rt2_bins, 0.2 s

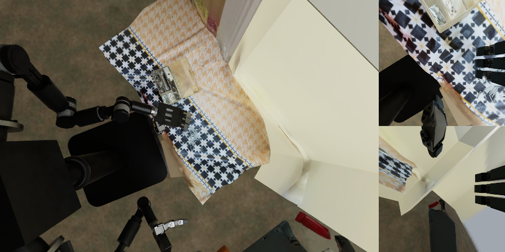R 344 -468 196, 92 0 -39, -1 100 -3, 114, tips -112 -40 144, -161 -174 131, -136 -196 131, -109 -214 123. L 417 49 55, -47 2 -88, 88 11 -46, 114, tips -112 42 144, -160 173 129, -132 191 125, -104 208 116. Camera 519 -35 1200, 2 4 -100, 93 -37 0

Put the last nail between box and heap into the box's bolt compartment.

0 128 128 128 128 128 128 0 128 128 128 128 128 128 128 128 128 128 128 128 129 128 134 128 129 128 0 128 128 128 128 128 128 127 129 128 128 128 128
